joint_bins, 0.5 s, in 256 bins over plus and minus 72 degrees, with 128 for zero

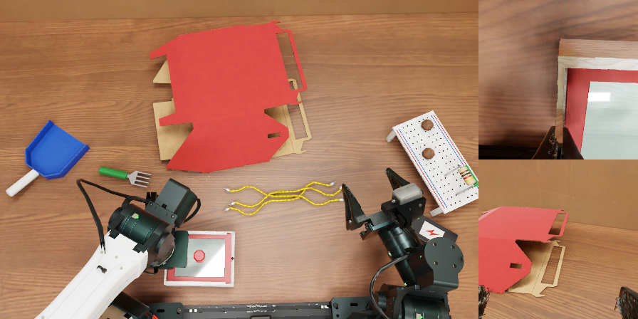R joints -10 2 3 -8 -29 -3, 232 -209 187, 94 32 -11, 32 -95 -1, 84. L joints -30 65 36 -63 -1 -27, 126 181 78, -2 3 -100, -5 -100 -3, 4. Camera 29 36 910, 33 -1 -94, -3 -100 0

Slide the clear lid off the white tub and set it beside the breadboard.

134 180 146 97 90 61 146 95 157 147 138 129 97 0
